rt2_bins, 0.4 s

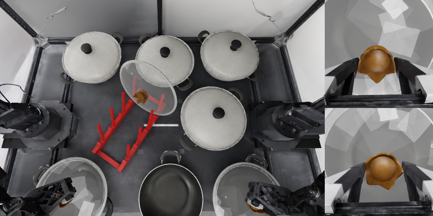R -270 -297 121, -30 17 -94, 47 88 1, 51. L -251 305 116, -9 -5 -100, -58 82 1, 50. Camera -124 -4 691, 28 0 -96, 0 -100 0

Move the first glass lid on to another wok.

0 128 127 128 128 128 128 119 128 128 128 128 128 128 119
